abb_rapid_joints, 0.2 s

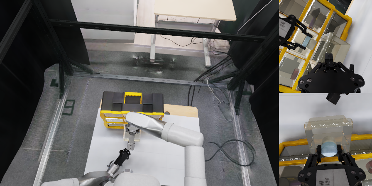R joints 92 0 -110 -72 -2 -20 66, 413 71 162, 5 4 -100, -3 100 4, 33. L joints -8 47 83 -93 23 4 56, 321 82 100, 86 -51 4, -24 -47 -85, 0. Camera 56 15 1346, 48 3 -87, 10 -99 2
T_ROB_R: MoveAbsJ [92.1,-0.1,-110.3,-71.6,-1.8,-19.7,66.5], vmax, fine, tool0;
T_ROB_R: g_MoveTo 33.1;
T_ROB_L: MoveAbsJ [-8.4,46.9,83.3,-93.4,22.9,3.9,56.4], vmax, fine, tool0;
T_ROB_L: g_MoveTo 0.0;

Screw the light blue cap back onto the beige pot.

T_ROB_R: MoveAbsJ [92.1,-2.5,-110.6,-68.5,-2.1,-22.4,67.4], vmax, fine, tool0;
T_ROB_R: g_MoveTo 0.6;
T_ROB_L: MoveAbsJ [-8.4,48.0,83.4,-94.1,23.9,6.1,55.8], vmax, fine, tool0;
T_ROB_L: g_MoveTo 0.5;
